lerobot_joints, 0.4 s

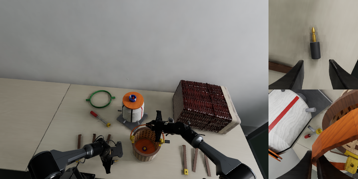R joints 31 83 -51 46 29 78, 285 -45 208, 36 65 -67, -89 3 -46, 6. L joints -45 78 -27 -5 41 34, 120 167 61, 1 -8 -100, -96 -27 2, 35. Camera -111 36 962, 66 2 -75, 6 -100 3
{"right_j1.pos": 31.5, "right_j2.pos": 83.0, "right_j3.pos": -51.5, "right_j4.pos": 45.8, "right_j5.pos": 29.3, "right_j6.pos": 77.8, "right_grip.pos": 6, "left_j1.pos": -45.0, "left_j2.pos": 77.8, "left_j3.pos": -26.7, "left_j4.pos": -4.9, "left_j5.pos": 40.5, "left_j6.pos": 34.1, "left_grip.pos": 35}

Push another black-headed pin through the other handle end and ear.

{"right_j1.pos": 31.5, "right_j2.pos": 83.0, "right_j3.pos": -51.5, "right_j4.pos": 45.8, "right_j5.pos": 29.3, "right_j6.pos": 77.8, "right_grip.pos": 0, "left_j1.pos": -45.9, "left_j2.pos": 83.4, "left_j3.pos": -23.6, "left_j4.pos": -5.4, "left_j5.pos": 30.9, "left_j6.pos": 31.0, "left_grip.pos": 29}
